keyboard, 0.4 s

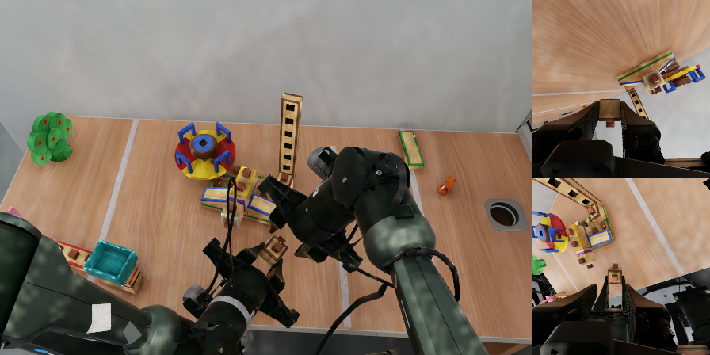R 34 558 292, -35 92 19, 74 39 -55, 42. L 1 626 289, 33 51 79, -74 -37 55, 31. Camera 712, 0 81 58, 100 0 0

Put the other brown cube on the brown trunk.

R> a8 r45 w6 i9 e2 z12 L> a5 r20 s2 k4 q4 l5 x31
